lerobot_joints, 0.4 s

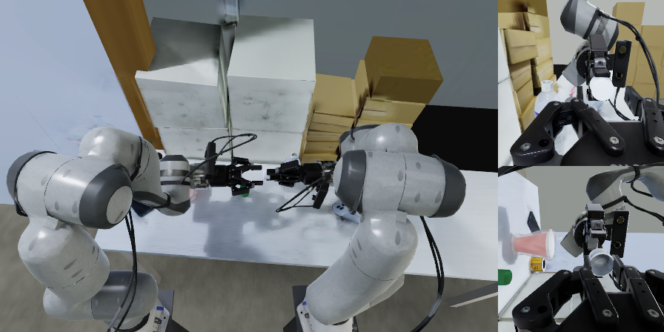R joints 22 7 -37 -148 78 80 -65, 380 -130 256, 0 100 0, 0 0 100, 31. L joints -1 8 -20 -146 -108 101 -23, 380 -96 254, 0 -100 0, -100 0 0, 57. Camera -160 -24 1126, 55 -4 -83, -3 -100 2
{"right_j1.pos": 21.8, "right_j2.pos": 7.2, "right_j3.pos": -37.2, "right_j4.pos": -148.5, "right_j5.pos": 77.9, "right_j6.pos": 79.6, "right_j7.pos": -64.9, "right_grip.pos": 36, "left_j1.pos": -1.2, "left_j2.pos": 7.8, "left_j3.pos": -20.1, "left_j4.pos": -145.9, "left_j5.pos": -108.2, "left_j6.pos": 101.4, "left_j7.pos": -23.4, "left_grip.pos": 65}

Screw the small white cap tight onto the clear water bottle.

{"right_j1.pos": 21.8, "right_j2.pos": 7.2, "right_j3.pos": -37.2, "right_j4.pos": -148.5, "right_j5.pos": 77.9, "right_j6.pos": 79.6, "right_j7.pos": -64.9, "right_grip.pos": 0, "left_j1.pos": -2.2, "left_j2.pos": 8.5, "left_j3.pos": -21.0, "left_j4.pos": -145.0, "left_j5.pos": -109.6, "left_j6.pos": 102.6, "left_j7.pos": -23.3, "left_grip.pos": 60}
